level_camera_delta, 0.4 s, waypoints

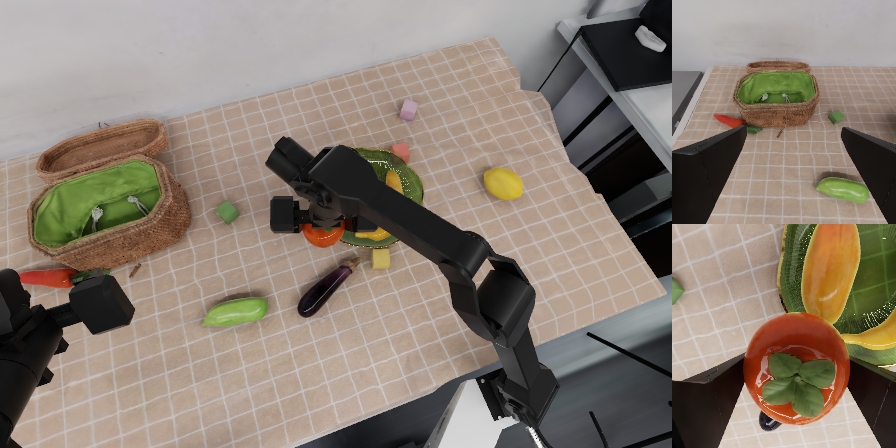R -25 650 262, -10 99 12, 99 10 5, 75. L -344 454 98, -26 62 74, 95 1 32, 86. Camera 756, 0 93 38, 100 0 0

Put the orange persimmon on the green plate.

R564477605507568513460 L500500500500500500501
